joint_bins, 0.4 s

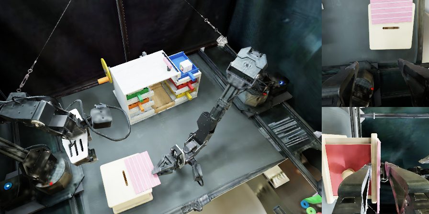R joints 19 35 17 -171 52 84, -179 126 112, -22 97 -2, -1 2 100, 21. L joints -35 -36 23 8 90 -32, -91 285 278, -1 -26 -96, -100 5 0, 67. Camera -447 227 889, 54 -25 -80, -43 -90 0

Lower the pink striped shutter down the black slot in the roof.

129 128 128 129 131 128 73 127 128 128 128 128 127 255
